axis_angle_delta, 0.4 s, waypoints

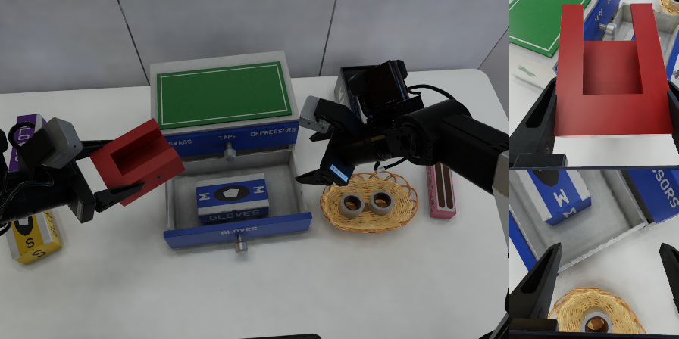R 357 -118 133, 28 58 -77, 91 -41 2, 82. L 312 167 212, 50 -75 -43, -85 -52 -8, 76. Camera 43 -8 686, 47 -2 -88, -5 -100 0

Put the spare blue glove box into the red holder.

right position: -1.8 6.7 -1.8; rotation: 0.09 0.02 1.00 28.0; gripper: 8.3
left rotation: -0.21 -0.88 -0.42 0.1; gripper: 6.5
